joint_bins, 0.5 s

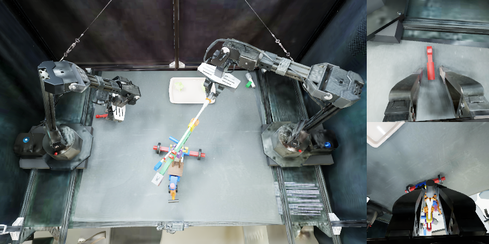R joints -31 -1 6 14 84 92, 129 -129 224, -18 11 -98, -55 -83 1, 14. L joints 31 24 30 17 81 -167, 159 326 13, -10 73 -68, 99 13 0, 30. Camera -319 -5 974, 41 -2 -91, -2 -100 2

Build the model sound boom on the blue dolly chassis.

128 128 128 128 128 128 0 128 127 129 128 128 129 0
